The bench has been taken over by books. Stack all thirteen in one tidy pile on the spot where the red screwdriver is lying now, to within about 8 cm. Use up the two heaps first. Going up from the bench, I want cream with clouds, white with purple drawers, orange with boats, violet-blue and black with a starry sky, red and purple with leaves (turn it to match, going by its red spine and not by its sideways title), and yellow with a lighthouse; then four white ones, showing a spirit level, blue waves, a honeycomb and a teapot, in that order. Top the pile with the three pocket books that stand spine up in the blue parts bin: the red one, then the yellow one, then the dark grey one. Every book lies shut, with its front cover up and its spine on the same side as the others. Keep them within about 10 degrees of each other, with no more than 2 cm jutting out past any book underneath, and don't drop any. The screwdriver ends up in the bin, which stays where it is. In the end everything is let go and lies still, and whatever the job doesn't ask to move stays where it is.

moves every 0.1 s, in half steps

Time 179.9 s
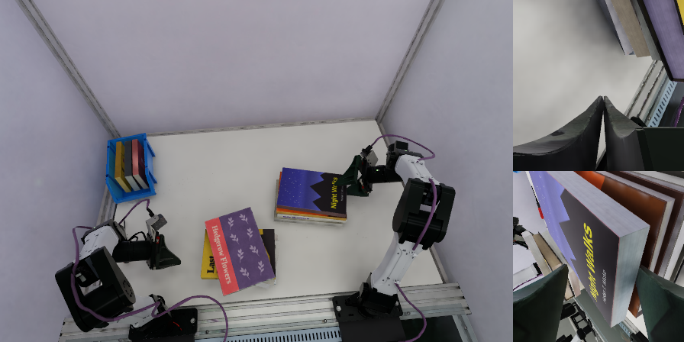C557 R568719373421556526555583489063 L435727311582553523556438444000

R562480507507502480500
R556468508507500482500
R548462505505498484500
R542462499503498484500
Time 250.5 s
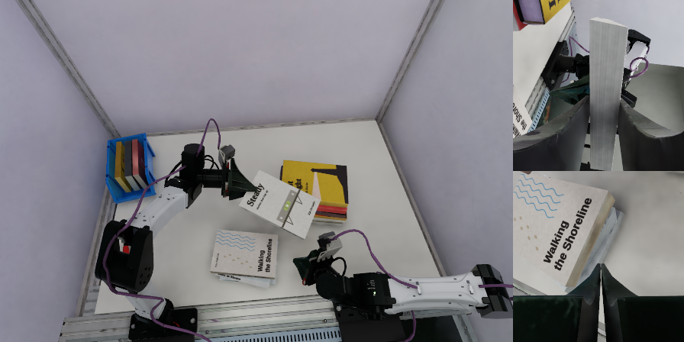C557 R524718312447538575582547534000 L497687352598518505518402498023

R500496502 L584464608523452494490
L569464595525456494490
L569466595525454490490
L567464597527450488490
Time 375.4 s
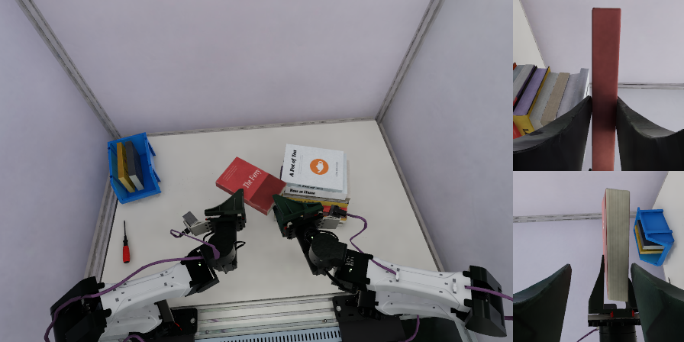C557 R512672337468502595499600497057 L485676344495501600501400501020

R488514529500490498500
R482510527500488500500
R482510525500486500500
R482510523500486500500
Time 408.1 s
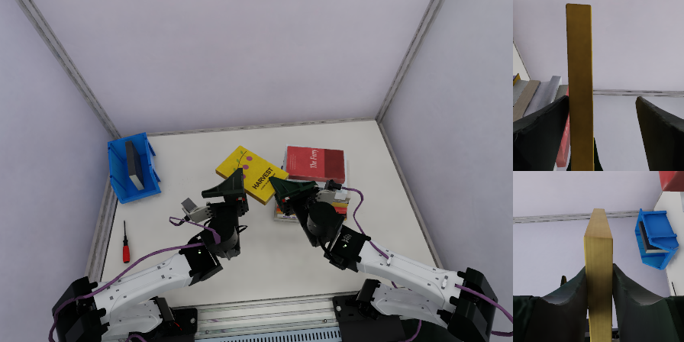C557 R510667350463505593500600495020 L485663349492499600497400499063

R500490500 L504524502493500510500
R500490500 L504524502495500510500
R500492500 L504520502495500508500
R500492500 L502518502495500508500
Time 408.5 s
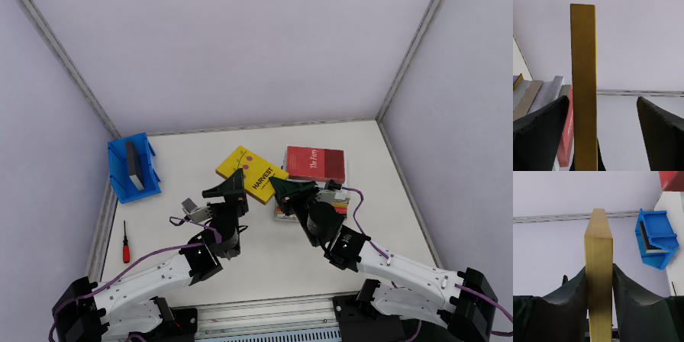C557 R510667350463505593500600495020 L485664349492500600498400500064

R500492500 L493516489496500506500
R500492500 L484514477
R500492500 L459508459
R500494500 L438506443
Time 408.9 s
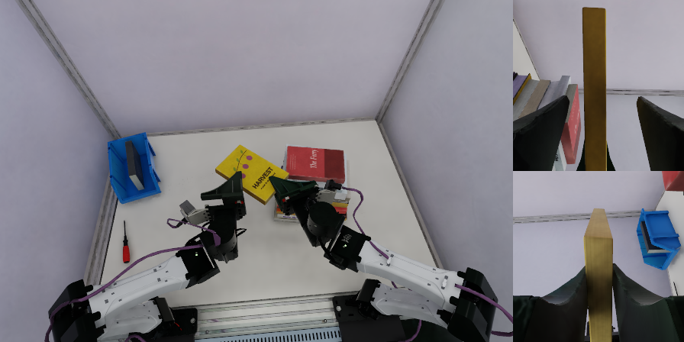C557 R510666350463504593499600496020 L483665346492501600501400501064

R500496500 L430508441
L423510452
L421520462
L432528473495500508500
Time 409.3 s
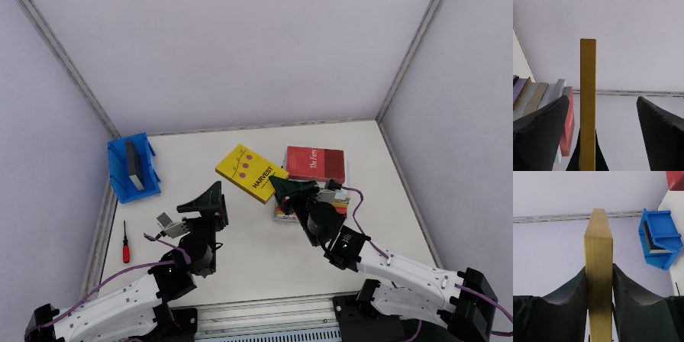C557 R510666350463503593498600496020 L471663338491500600497400499064

R517488509500494498490 L430536499488500521500
R535476519500490496490 L434542523480500533500
R537474517500488496490 L456550529477504534500
R547472515500482494490 L465552534475512538500
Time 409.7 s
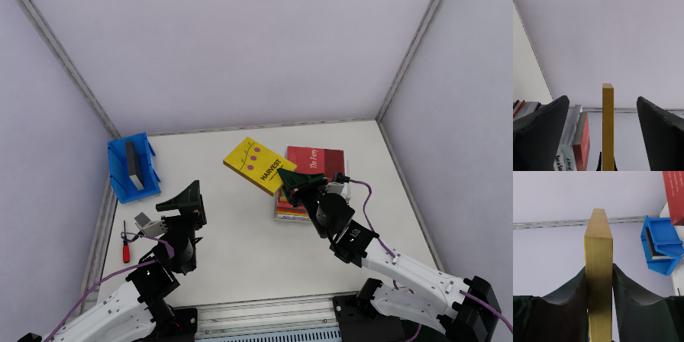C557 R516663355463502593497600497020 L457667341484505599507400506064

R549478514499472490490 L471540536475518536500
R535492509497470488490 L474528532480518531500
R541498513497468486490 L469522536480518531495
R537502509497462486490 L475524540480522531495
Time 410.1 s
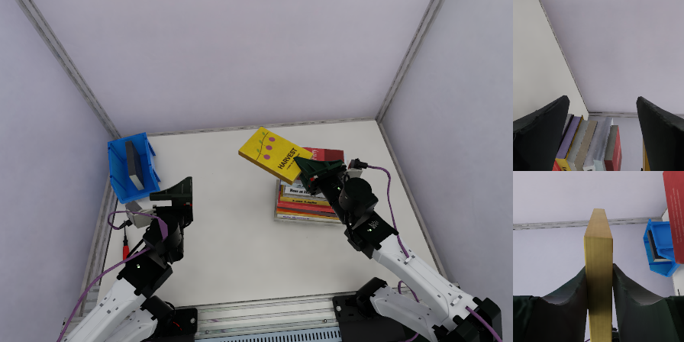C557 R527659361457502590498600496020 L448672347484515598521404518062

R526506502497460486490 L481522537482522529500
R534504506497462488490 L475522544482522529500
R531508508497460488490 L479524547480524531500
R522514506495460488490 L481516543482524527500
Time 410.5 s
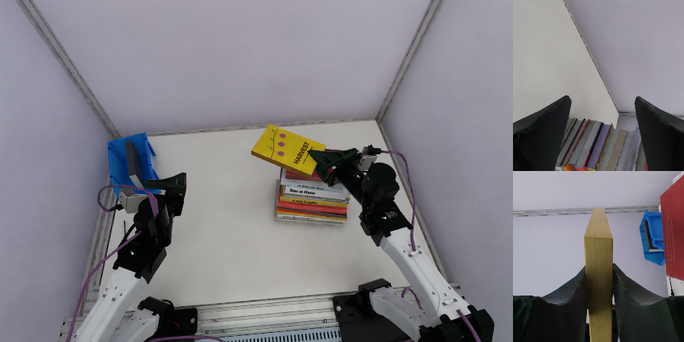C557 R537658366448503585501600497020 L440679355485527595535412531060

R533520510495462488490 L471510546484522527494
R537520511495460488490 L471508546486524529494
R529518508497460490490 L473504544488524527500
R535520511497462490490 L466510550486522527500
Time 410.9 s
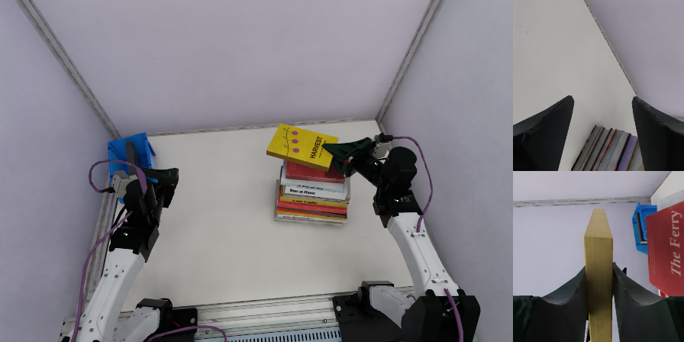C557 R547659372440506580504600495020 L432683362485537592547421539055

R537524509497462490490 L464510550486524529500
R534520506499462490490 L466504550488522527500
R530528504499466492490 L460506551488522529495
R526538502496470494490 L458506551486524529495
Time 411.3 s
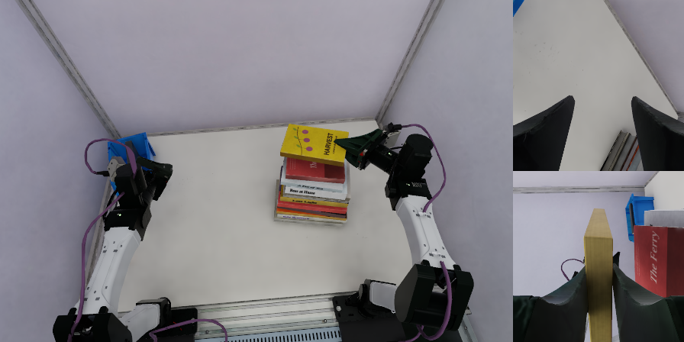C557 R555661376432508573508600497020 L424688370486546588558432545052

R520544497494472496490 L456504551488522527500
R507532492496476496490 L450508553488522527500
R497520490496482498490 L450512553486522529500
R491510485498486498490 L450510551486522527500
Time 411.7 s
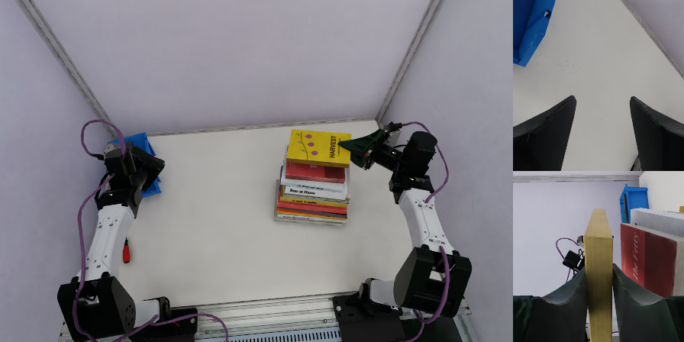C557 R558664377427509568510599497020 L415692378486554583568444547050

R491508487496490500490 L446510552486520529500
R493510489494492500490 L442512552486522529500
R493512491494492500490 L444512550486520527500
R495512492494494502490 L440516552484522527494
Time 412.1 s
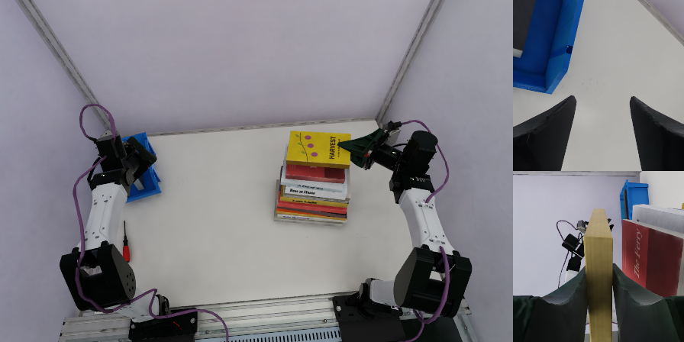C557 R557664376425509566511599500020 L405696386484560578577458548049

R494512494492496501490 L438520550484522527494
R496514498492498501490 L438518550484522527500
R498512500492500501490 L436522548484522527500
R498508500 L436524548482522527500
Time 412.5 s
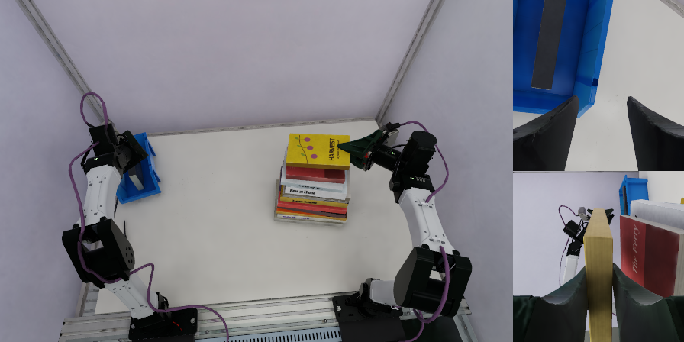C557 R557665376424510565511599497020 L394700394483567572585473546045

R498504500 L439524544482522527500
L441526540482520525500
L448528532484520523500
L454524527484518521500
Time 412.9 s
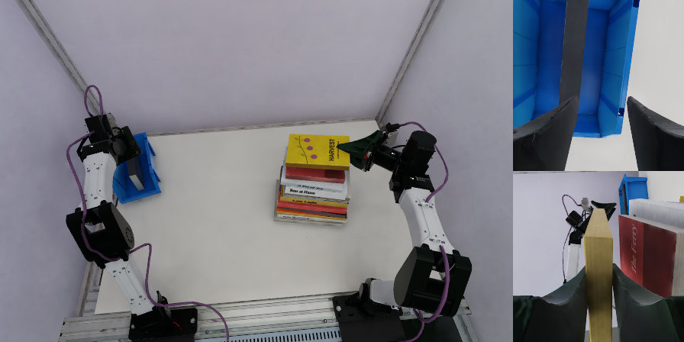C557 R557665376424511564510599496020 L385706401482572567590486540045

L458520523489514519500
L467510518491512515500
L473510512493510514500
L477508510495508514500
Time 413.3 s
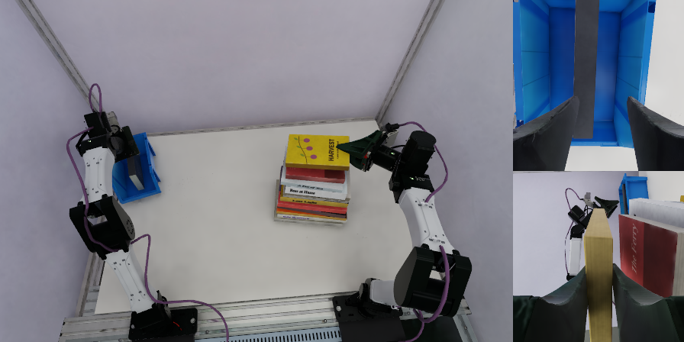C557 R557665376424511564510599496020 L382709403482575564593493535045

L479508511495508512500
L479508511497508512500
L479508513497506510500
L479508513497506510500
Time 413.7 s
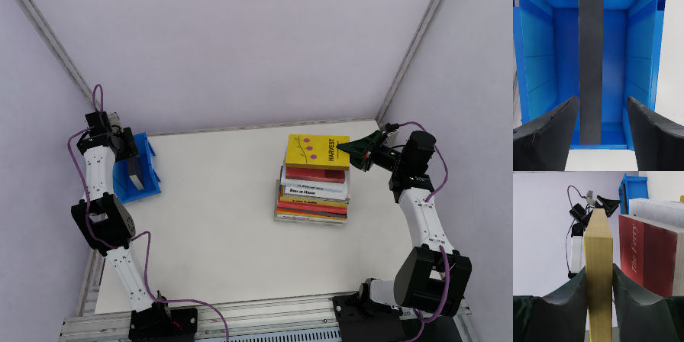C557 R557666376424511564510599496020 L380712404481577561595497532045

L479506513497506510500
L483502511499504508500
L487498507502502506500
L487494507504502504500
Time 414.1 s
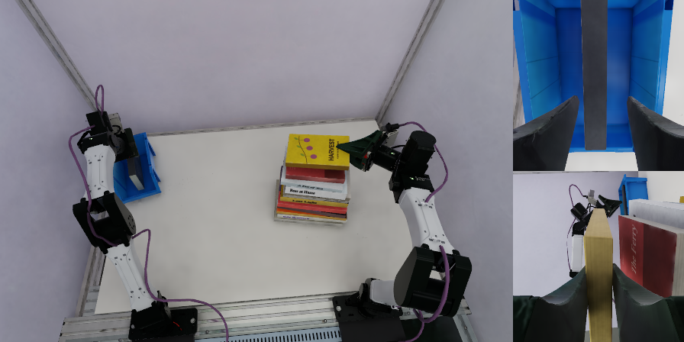C557 R557666376424511565510599496020 L379713404481578560595500530045

L489490509506500504500
L489490509506500504500
L489490509506500504500
L491490509506500504500
L491490509506500504500
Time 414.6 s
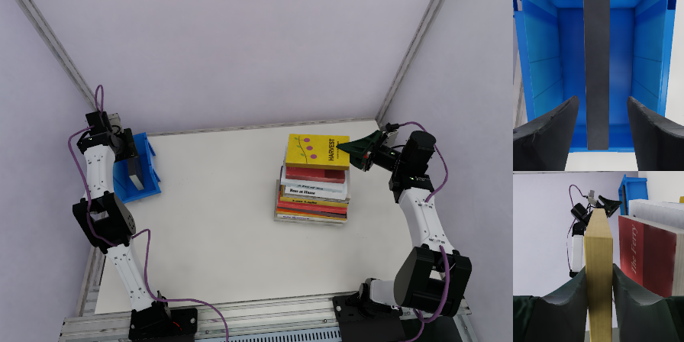C557 R557666376424511565510599496020 L378713404480578560595501530045

L493490510506500502500
L495492510
L498494506
L500496504
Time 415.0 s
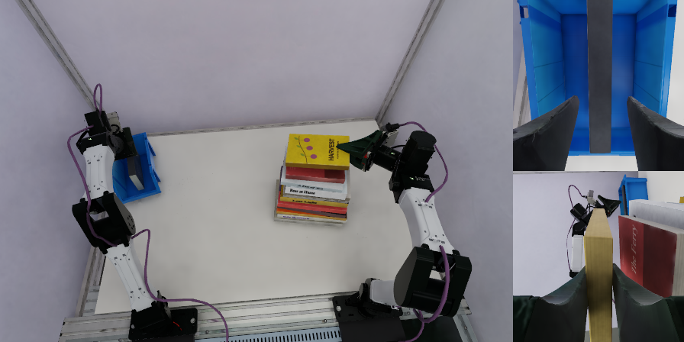C557 R557665376424511565511599496020 L377712405479576561595501530045

hold
hold
hold
hold
R504512500
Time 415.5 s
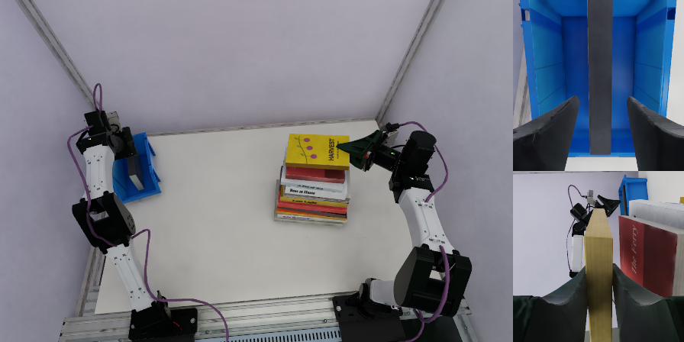C557 R557665376424510565511599496020 L377712405479576562595501530045

R506524502
R506532500
R506534502
R506534502
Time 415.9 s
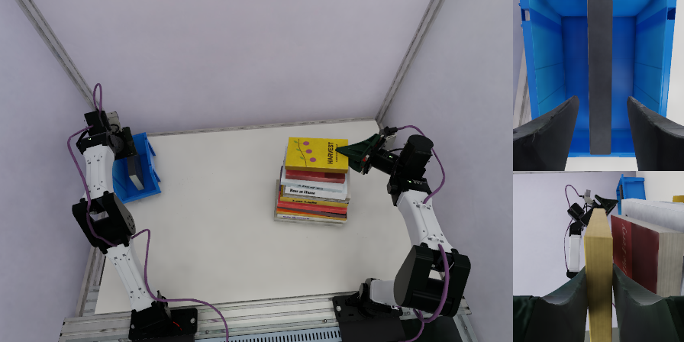C557 R557669376424511565511599496020 L377712405479576562595501530045

R508532505
R508526505
R508518507
R508512507500498500522
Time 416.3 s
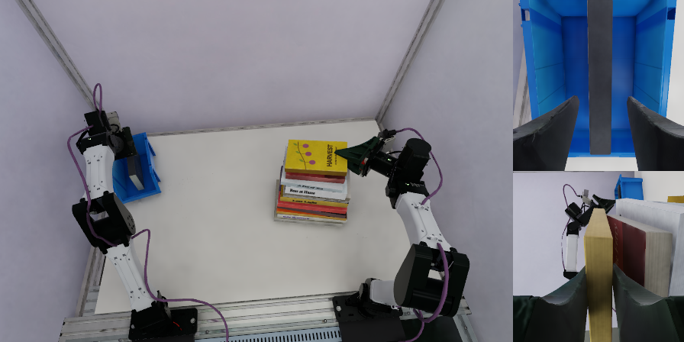C557 R556671375424510565511599497020 L377712405479576562595501530045

R508512507498498502522
R508514507496498502520
R508514507
R506514504
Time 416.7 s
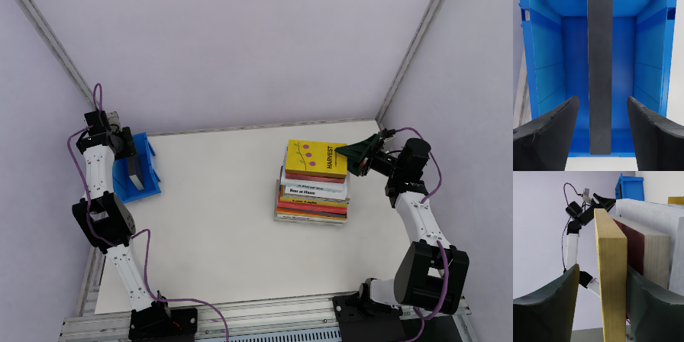C557 R556672376424509564510599498041 L377712405479576562595501530045

R504508502
R504510502
R502506502495502484516
R500504504492504467516
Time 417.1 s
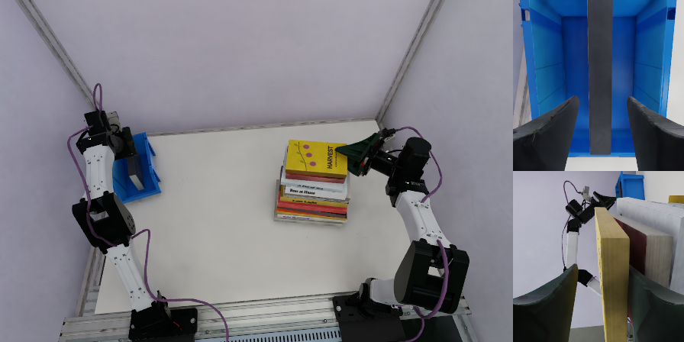C557 R557671376423511563512599498050 L377712405479576562595501530045

R498506504491506453513
R500514502488508447500
R494518496486506443500
R495520492484504441500
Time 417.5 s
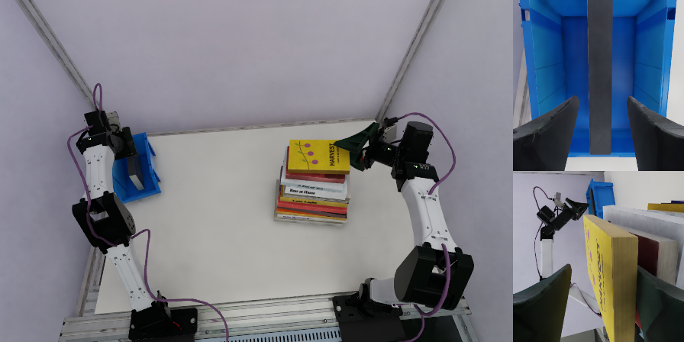C557 R557669378429529565534594495056 L377712405479576562595501530045

R497520490484502439500
R499520486482500439500
R515520481485500455500
R530520478488500469500
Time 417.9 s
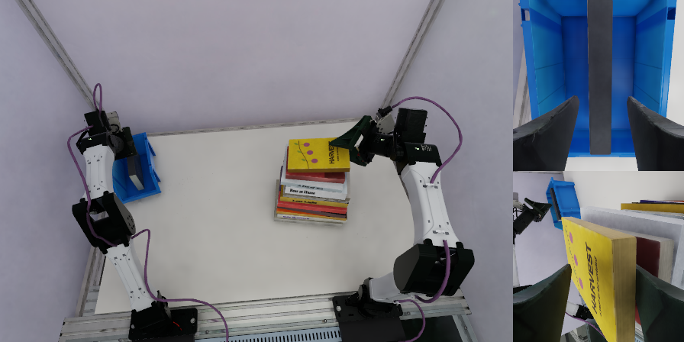C557 R556669378438548562555583490056 L377712405479576562595501530045

R542518475491500481500
R546508479495500488500
R547498485501500492500
R543496483502498494500
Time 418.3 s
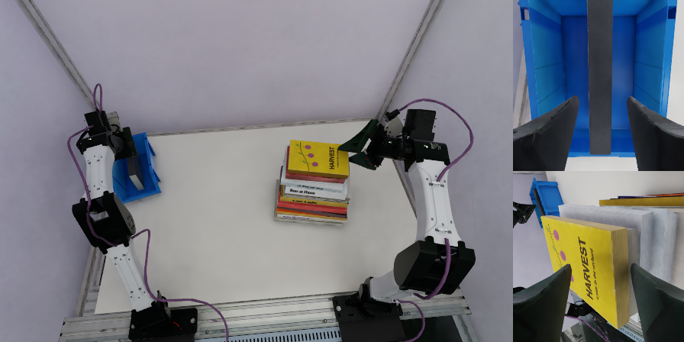C557 R563672376442554561559579486056 L377713405479576561595501530045

R533478482502496496500
R523458484504494498500
R519446483502492498500
R517446481502492500500
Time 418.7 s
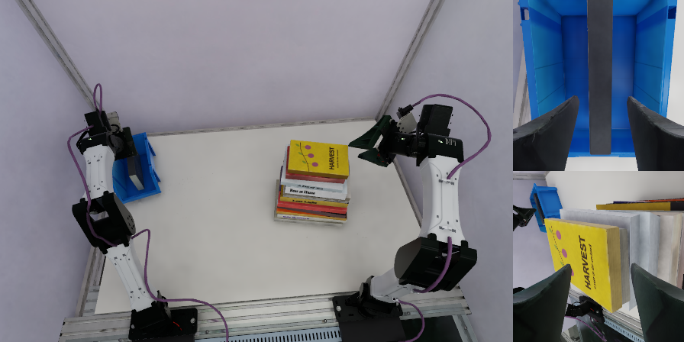C557 R570667377444554563561579487056 L377713405479576561595501530045

R508464478498492500500
R498484478496494502500
R492494477496494502500
R491496481
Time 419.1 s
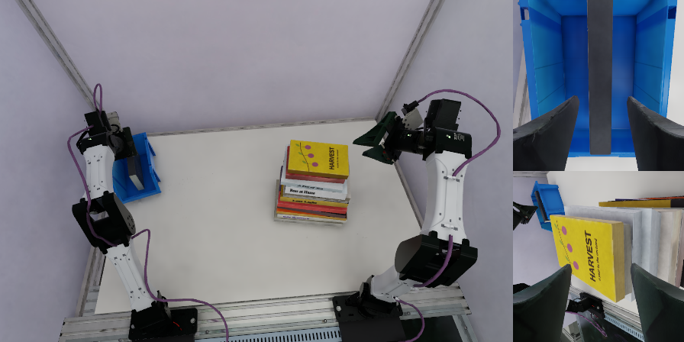C557 R571664376443554562561578487056 L377713405479576561595501530045

R493494485
R493494487
R495492490
R495492492
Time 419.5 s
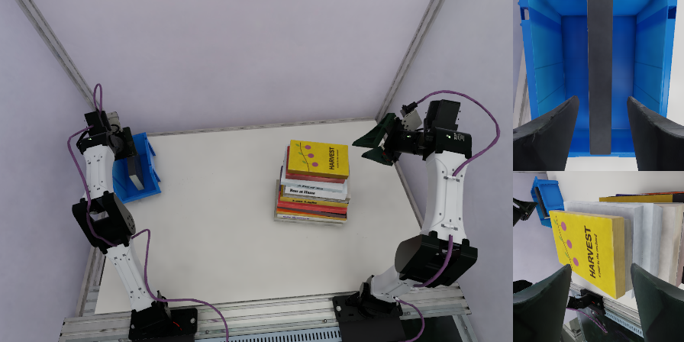C557 R570665374442555560560579487056 L377713405479576561595501530045

R496492496
R498492498
R500492498
R500492498
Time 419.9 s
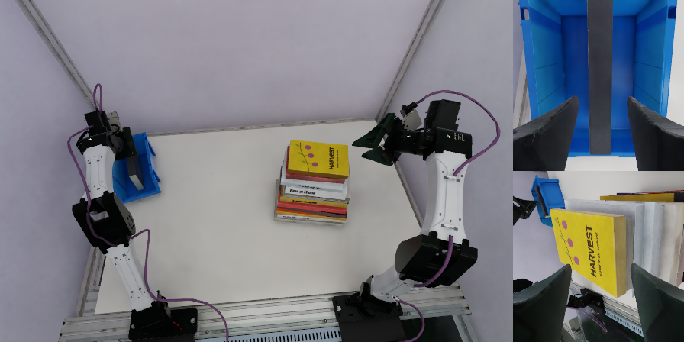C557 R570664374441554560560579487056 L377713405479576561595501530045

R500494498
R500496498
hold
hold
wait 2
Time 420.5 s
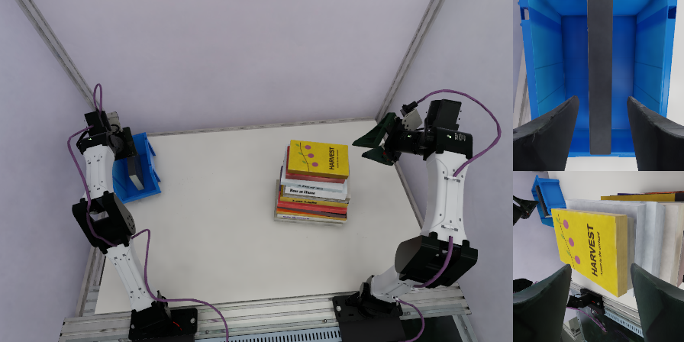C557 R570664374441554560560579488057 L377713405479576561595501530045

hold
hold
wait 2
L498508500
L494518500
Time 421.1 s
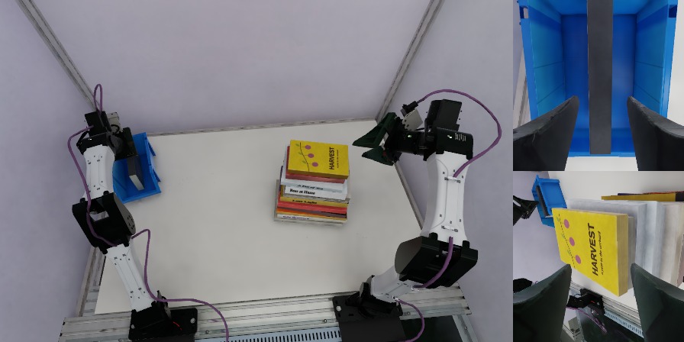C557 R570663374442554561561579488057 L377714404480577561595501530045

L494530500
L492530505
L491524511508500505500
L489514517510500505500
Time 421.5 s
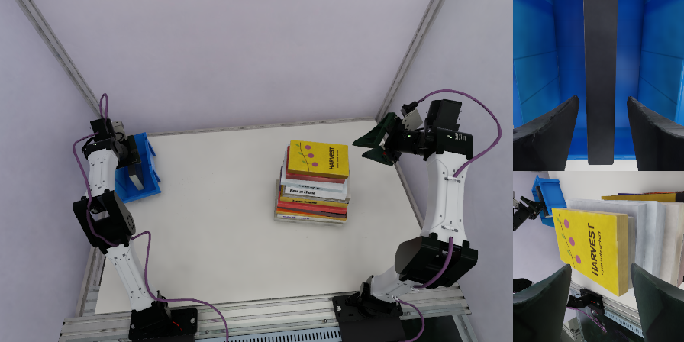C557 R570663374442554561561579488057 L378722402481580557595501530045

L488504521514500505490
L488498523514500505490
L489496519512500505488
L489486517512500505495
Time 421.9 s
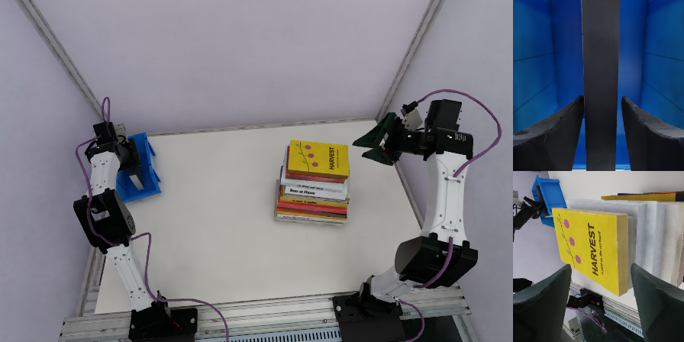C557 R570663374442554561561579488057 L378725403481580557595501530033

L489482517512500505500
L491482515510500505500
L491480515510500505500
L491478513510500505500
